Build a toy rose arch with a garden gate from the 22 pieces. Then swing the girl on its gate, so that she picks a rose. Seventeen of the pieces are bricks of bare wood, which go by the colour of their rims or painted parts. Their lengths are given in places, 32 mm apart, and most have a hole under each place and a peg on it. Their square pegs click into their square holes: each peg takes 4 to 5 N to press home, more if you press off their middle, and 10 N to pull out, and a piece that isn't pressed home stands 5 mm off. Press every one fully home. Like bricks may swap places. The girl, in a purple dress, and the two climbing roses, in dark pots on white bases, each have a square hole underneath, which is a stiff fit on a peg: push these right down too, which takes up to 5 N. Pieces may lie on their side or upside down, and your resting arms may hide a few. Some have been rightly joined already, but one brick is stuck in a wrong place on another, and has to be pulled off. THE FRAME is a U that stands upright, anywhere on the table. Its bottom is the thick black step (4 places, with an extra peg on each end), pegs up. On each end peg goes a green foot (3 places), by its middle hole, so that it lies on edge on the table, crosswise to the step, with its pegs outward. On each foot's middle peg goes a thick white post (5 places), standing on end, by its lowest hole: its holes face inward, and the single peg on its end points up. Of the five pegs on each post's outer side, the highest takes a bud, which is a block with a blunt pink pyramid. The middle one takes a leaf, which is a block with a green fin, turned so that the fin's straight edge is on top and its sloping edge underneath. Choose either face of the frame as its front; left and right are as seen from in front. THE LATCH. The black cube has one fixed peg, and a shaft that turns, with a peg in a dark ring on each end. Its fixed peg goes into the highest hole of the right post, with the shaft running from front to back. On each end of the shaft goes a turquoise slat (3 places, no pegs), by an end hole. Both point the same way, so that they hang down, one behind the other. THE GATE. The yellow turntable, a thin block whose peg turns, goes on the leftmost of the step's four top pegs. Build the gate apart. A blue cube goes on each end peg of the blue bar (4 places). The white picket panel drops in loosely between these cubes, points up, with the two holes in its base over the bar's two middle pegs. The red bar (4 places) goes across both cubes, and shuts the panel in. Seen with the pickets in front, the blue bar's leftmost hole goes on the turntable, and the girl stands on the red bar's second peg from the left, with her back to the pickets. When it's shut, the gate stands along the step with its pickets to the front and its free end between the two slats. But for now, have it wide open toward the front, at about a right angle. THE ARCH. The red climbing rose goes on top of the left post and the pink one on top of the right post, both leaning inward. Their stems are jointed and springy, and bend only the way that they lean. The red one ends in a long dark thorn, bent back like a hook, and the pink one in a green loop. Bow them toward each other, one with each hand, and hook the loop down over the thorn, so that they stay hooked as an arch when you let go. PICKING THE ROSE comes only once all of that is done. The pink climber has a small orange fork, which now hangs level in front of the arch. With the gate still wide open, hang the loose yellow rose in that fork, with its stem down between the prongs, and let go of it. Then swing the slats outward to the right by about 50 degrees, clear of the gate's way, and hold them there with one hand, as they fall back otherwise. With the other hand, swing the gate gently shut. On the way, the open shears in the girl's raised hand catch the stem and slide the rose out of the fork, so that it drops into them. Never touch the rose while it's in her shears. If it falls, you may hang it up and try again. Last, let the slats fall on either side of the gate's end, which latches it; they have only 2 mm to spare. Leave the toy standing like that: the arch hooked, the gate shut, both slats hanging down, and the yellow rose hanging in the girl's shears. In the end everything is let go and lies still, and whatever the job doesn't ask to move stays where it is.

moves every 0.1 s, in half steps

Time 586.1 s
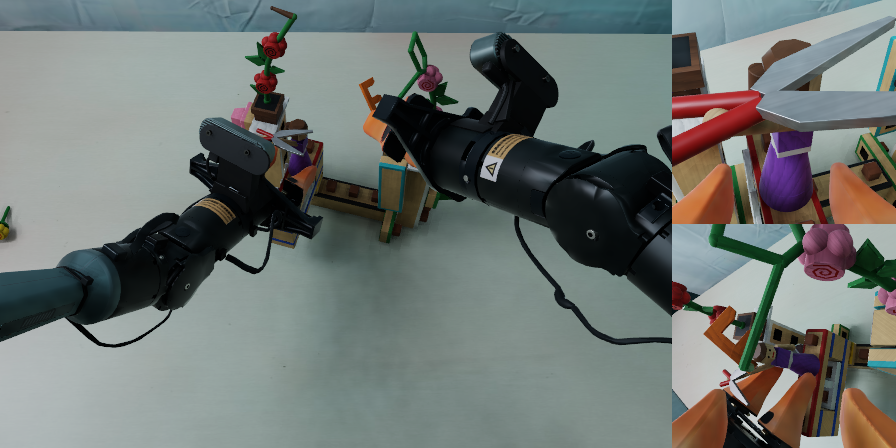C561 R517608341450556565574567500052 L490640355547539579586498450049

R527444523537498489487 L451472469497492505500
R524454518532498488479 L441484489492488510489
R521460514530498488479 L426492508487484515489
R521466514530498486490 L416494516483482517494
